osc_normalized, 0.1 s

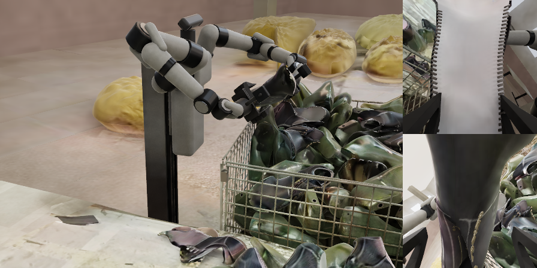R 363 -190 447, 39 91 15, 62 -14 -77, 88. L 398 -66 443, -30 -95 -8, -65 14 75, 58. Base. Camera 661 -1737 881, -30 89 -34, 95 31 0

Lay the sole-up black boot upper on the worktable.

[0.011, 0.036, 0.008, 0.000, 0.000, 0.000, -1.00, 0.000, 0.000, 0.000, 0.000, 0.000, 0.000, 0.61, 0.000, 0.000, 0.000]
